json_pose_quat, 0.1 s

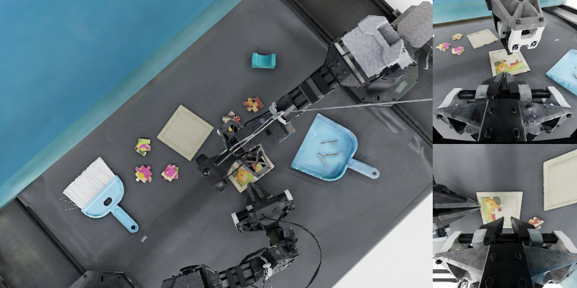R 64 -53 28, 0 2 -100, 100 -7 0, 16. L -11 -14 16, 84 -28 -47, -32 -95 0, 0. Camera -37 123 1396, 12 -10 -99, -67 -74 0
{"right": {"position": [0.064, -0.053, 0.028], "rotation": [0.007, -0.730, -0.683, -0.005], "gripper": 0.016}, "left": {"position": [-0.011, -0.014, 0.016], "rotation": [0.084, 0.846, -0.138, 0.508], "gripper": 0.000}}

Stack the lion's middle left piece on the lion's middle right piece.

{"right": {"position": [0.055, -0.038, 0.032], "rotation": [0.012, -0.732, -0.681, -0.013]}, "left": {"position": [-0.009, -0.012, 0.013], "rotation": [0.077, 0.849, -0.133, 0.505]}}
